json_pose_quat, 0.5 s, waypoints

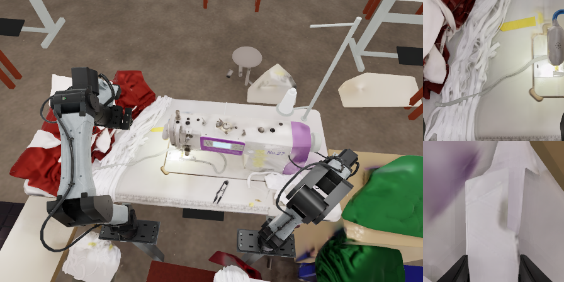R 245 -472 32, 25 -17 -95, -57 -82 0, 37. L 273 292 313, 47 0 -88, -1 -100 -1, 98. Camera -190 -45 964, 54 3 -84, 8 -100 2
{"right": {"position": [0.245, -0.472, 0.032], "rotation": [0.045, 0.943, -0.296, 0.146], "gripper": 0.037}, "left": {"position": [0.273, 0.292, 0.313], "rotation": [0.003, -0.971, 0.004, -0.240], "gripper": 0.098}}

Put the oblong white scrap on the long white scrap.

{"right": {"position": [0.242, -0.470, 0.020], "rotation": [0.042, 0.944, -0.297, 0.139], "gripper": 0.054}}
